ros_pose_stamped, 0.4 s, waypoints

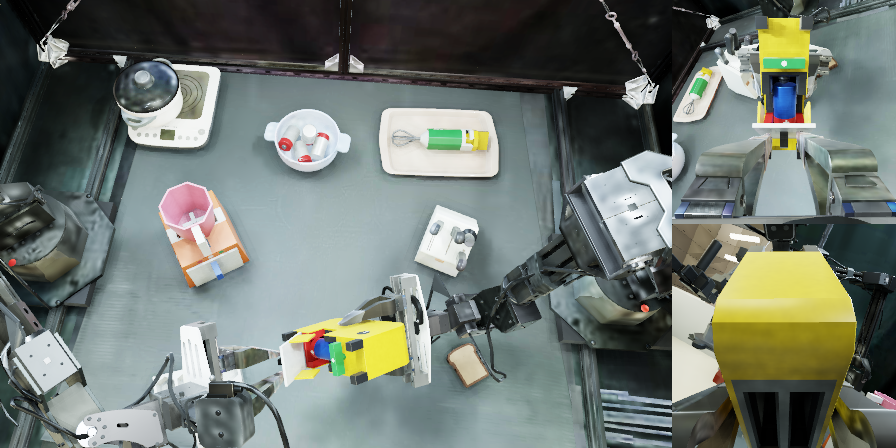R -153 -44 168, -33 91 25, 88 21 42, 48. L -196 46 212, 43 -74 -52, -88 -21 -42, 19. Camera -305 -25 877, 41 1 -91, 7 -100 2
right_pose: {position: {x: -0.1534, y: -0.0436, z: 0.1684}, orientation: {x: -0.232, y: -0.568, z: -0.584, w: 0.532}}
right_gripper: {position: 0.0479}
left_pose: {position: {x: -0.1955, y: 0.0455, z: 0.2121}, orientation: {x: 0.620, y: -0.613, z: 0.473, w: 0.131}}
left_gripper: {position: 0.0191}

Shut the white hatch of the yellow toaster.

right_pose: {position: {x: -0.1534, y: -0.0436, z: 0.1684}, orientation: {x: -0.232, y: -0.567, z: -0.584, w: 0.531}}
right_gripper: {position: 0.0038}
left_pose: {position: {x: -0.1900, y: 0.0082, z: 0.2173}, orientation: {x: 0.622, y: -0.611, z: 0.469, w: 0.140}}
left_gripper: {position: 0.0179}
